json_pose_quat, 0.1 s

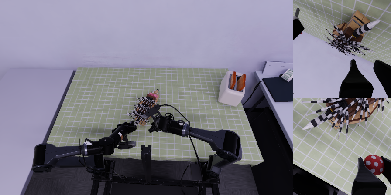R 210 -19 175, 44 6 -90, 54 -82 21, 31. L 200 147 184, 77 -30 -56, 4 90 -43, 35. Camera -195 18 1016, 57 4 -82, 3 -100 -2
{"right": {"position": [0.210, -0.019, 0.175], "rotation": [0.040, 0.926, 0.301, 0.225], "gripper": 0.031}, "left": {"position": [0.200, 0.147, 0.184], "rotation": [0.421, -0.079, 0.880, -0.206], "gripper": 0.035}}

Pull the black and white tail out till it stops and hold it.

{"right": {"position": [0.218, 0.011, 0.194], "rotation": [0.010, 0.937, 0.210, 0.279], "gripper": 0.000}, "left": {"position": [0.193, 0.147, 0.167], "rotation": [0.444, 0.027, 0.879, -0.173], "gripper": 0.034}}
